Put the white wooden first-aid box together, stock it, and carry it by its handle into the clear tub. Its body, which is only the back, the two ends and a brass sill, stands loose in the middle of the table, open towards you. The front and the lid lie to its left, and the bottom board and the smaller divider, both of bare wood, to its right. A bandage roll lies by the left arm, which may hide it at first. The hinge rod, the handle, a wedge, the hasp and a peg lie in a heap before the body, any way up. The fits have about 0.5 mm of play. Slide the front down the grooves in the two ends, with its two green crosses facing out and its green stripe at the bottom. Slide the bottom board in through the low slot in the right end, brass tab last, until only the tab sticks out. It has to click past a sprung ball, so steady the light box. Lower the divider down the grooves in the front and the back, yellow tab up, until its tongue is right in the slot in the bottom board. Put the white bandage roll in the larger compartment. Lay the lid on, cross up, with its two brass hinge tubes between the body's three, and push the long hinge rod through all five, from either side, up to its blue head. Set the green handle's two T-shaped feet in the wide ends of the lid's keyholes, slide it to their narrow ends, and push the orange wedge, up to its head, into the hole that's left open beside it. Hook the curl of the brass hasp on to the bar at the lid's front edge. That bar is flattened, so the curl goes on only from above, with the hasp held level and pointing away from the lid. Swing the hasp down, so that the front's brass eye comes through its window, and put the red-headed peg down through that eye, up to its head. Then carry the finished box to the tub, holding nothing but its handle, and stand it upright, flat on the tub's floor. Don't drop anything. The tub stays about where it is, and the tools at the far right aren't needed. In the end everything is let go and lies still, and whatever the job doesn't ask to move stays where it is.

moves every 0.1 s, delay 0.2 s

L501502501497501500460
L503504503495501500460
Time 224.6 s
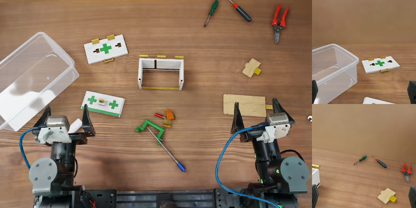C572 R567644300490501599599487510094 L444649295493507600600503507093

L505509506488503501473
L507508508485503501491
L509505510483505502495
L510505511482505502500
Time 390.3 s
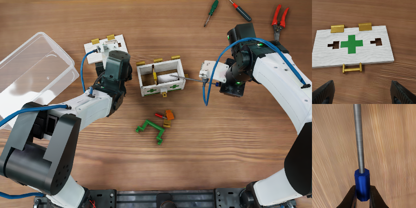C572 R558677324497599512521489597013 L466679347480558579597501524058

R502490530504484503500 L485505498501494501500
R503490533504483503500 L487500499501495501500
R508491542504482503500 L488498499501496501500
R503491529503485503500 L489498499501496501500
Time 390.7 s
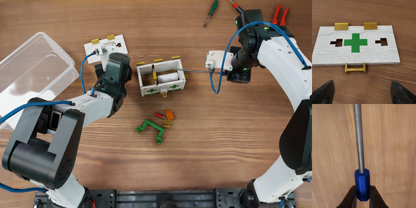C572 R563678334497599513510487599013 L465681346478558579596500527058

R502492530503485503500 L489498499500497501500
R502492532503484503500 L491498499
R505493538504484503500 L494498499
R503494528504486503500 L498498499
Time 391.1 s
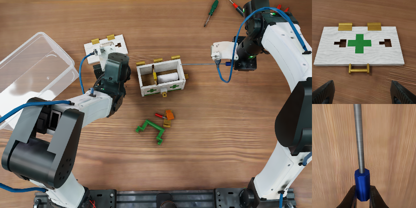C572 R568678344497599513499487599013 L462682346476558578595500530058

R499494525504486504500 L499497500
R495493523504487504500 L500497500
R495494522503488504500 L500497500
R494495517502490504500 L500497500
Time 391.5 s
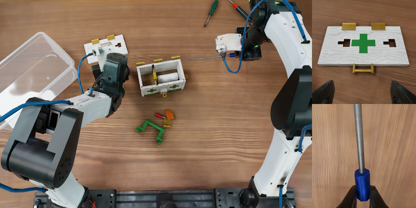C572 R572680352497599514490486598013 L462682346475558578595501530058

R493493513503492504500 L500497500
R489492510503493504500 L500497500
R485492508503493505500 L501497501
R482493508503494505500 L501498501
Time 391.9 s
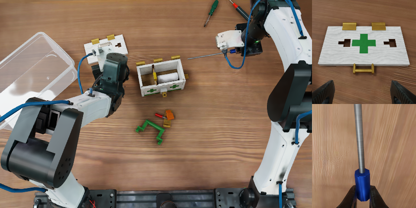C572 R573682355497599513485487598013 L462682346475558578595501531058

R480494507502494505500
R480493505502494505500
R479493505503495505500
R479492505503495505500
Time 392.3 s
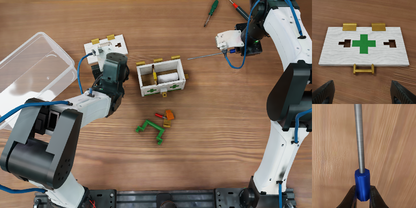C572 R573683355497599513484487598013 L462681346475558578595501531058

R480492504502495505500
R481492503502495505500
R482492503502495505500
R482492503502495505500
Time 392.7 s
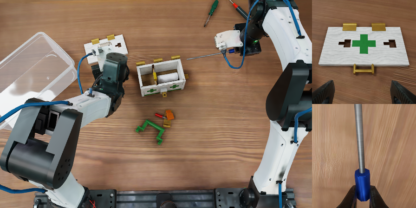C572 R572683355497599513484487598013 L462681346475558578595501531058

R482492504502495505500
R485492503502496504500
R490492504502497503500
R496494503
R499495502
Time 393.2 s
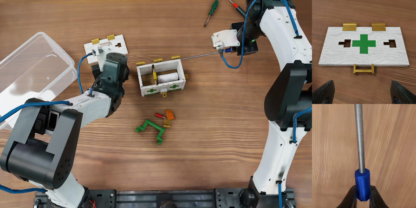C572 R568682356493599514481485597013 L462681346475558578595501531058

hold
hold
hold
L500502503
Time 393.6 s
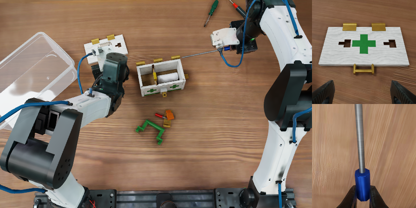C572 R567681357492599515480484597013 L462681346475558578595501531058

L499505505
L497512510
L496520515
L495529516
L496532516498501501500
L497526515
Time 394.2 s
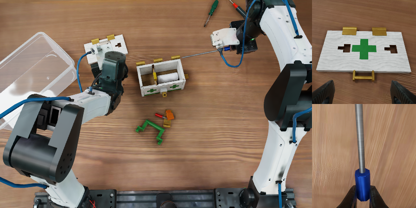C572 R567681357492599515480484597013 L460684349474556579595499531058

L498522513
L499516510
L500513508
L501511505
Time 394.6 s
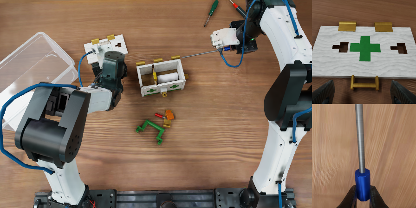C572 R567681357492599515480484597013 L459690353474556579595499531058

L501510504
L500510503
L500510503
L500510503
